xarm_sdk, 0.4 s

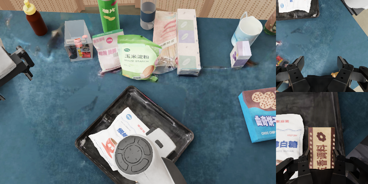R 156 -28 70, 9 -9 -99, -73 -69 0, 44. L 300 308 282, -1 1 -100, -74 68 1, 70. Camera 41 -11 853, 41 2 -91, 5 -100 0
right.set_servo_cartesian([155.7, -28.0, 69.9, -179.9, -7.2, -46.6])
right.set_gripper_position(435)
left.set_servo_cartesian([299.6, 307.7, 282.1, 179.4, 0.0, -132.5])
left.set_gripper_position(704)

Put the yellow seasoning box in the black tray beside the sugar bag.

right.set_servo_cartesian([151.3, -24.1, 50.0, -180.3, -5.9, -46.8])
right.set_gripper_position(34)
left.set_servo_cartesian([299.6, 307.7, 282.0, 179.4, 0.0, -132.5])
left.set_gripper_position(700)
